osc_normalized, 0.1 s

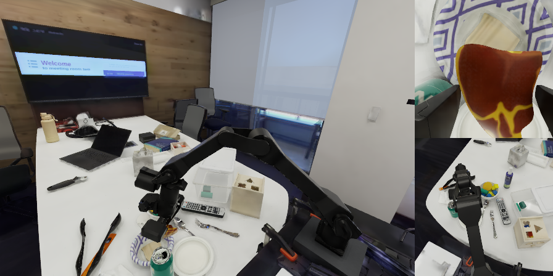R 395 306 115, 15 13 -98, 56 -82 -2, 55. Camera -33 505 612, 70 -63 -34, -66 -75 4

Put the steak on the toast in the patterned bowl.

[0.034, 0.029, -0.056, -0.005, -0.002, -0.053, -0.03]
